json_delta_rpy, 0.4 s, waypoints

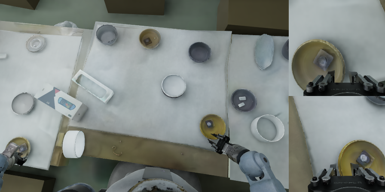R 285 -271 53, 40 34 -85, 88 -39 26, 30. L 77 723 39, 11 23 -97, -40 -88 -25, 31. Camera 142 13 1132, 30 8 -95, 11 -99 -5

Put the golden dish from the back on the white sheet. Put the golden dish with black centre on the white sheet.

{"right": {"position": {"x": 7.0, "y": 13.2, "z": -31.9}, "rotation": {"roll": 0.1, "pitch": 0.1, "yaw": -0.3}, "grip": 0.25}, "left": {"position": {"x": 0.2, "y": 0.6, "z": -15.0}, "rotation": {"roll": 0.3, "pitch": -0.1, "yaw": 0.1}, "grip": 0.00}}
